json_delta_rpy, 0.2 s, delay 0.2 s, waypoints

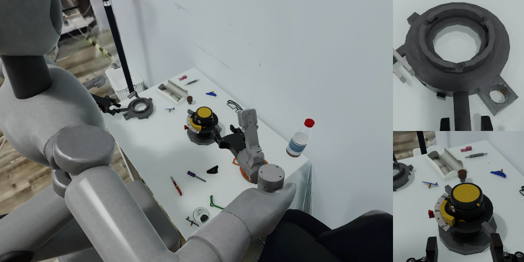R 401 -243 267, 30 90 -31, 95 -32 -1, 49. L 234 306 41, 69 -35 -63, -50 -86 -7, 29. Camera 21 -565 878, 39 49 -78, 78 -63 0

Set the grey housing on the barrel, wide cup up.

{"right": {"position": {"x": -0.1, "y": -0.2, "z": -0.1}, "grip": 0.71}, "left": {"position": {"x": 11.5, "y": -2.8, "z": -5.1}, "rotation": {"roll": -0.5, "pitch": -0.8, "yaw": 0.2}, "grip": 0.39}}
